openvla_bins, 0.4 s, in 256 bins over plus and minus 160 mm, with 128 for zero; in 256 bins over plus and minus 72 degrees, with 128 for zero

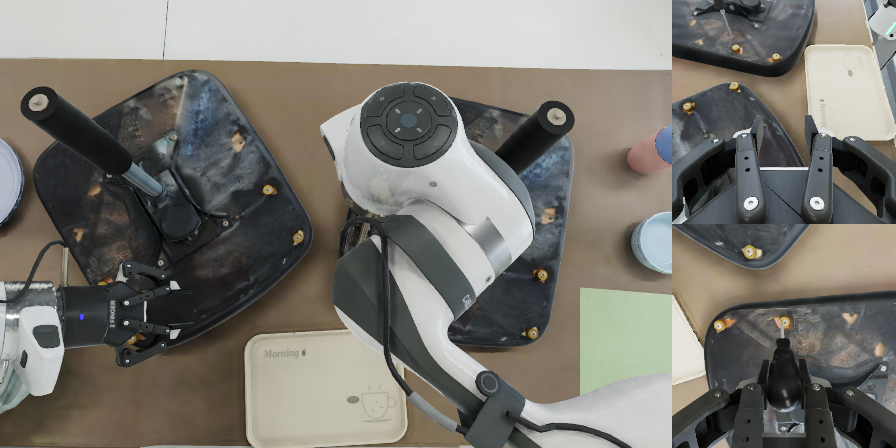R 48 -18 644, -1 16 99, 29 -94 16, 26. L -219 123 628, 72 7 69, 5 99 -15, 45. Camera 874, 1 -15 -99

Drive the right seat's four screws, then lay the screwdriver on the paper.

128 128 128 128 128 128 0 128 128 128 128 128 128 130
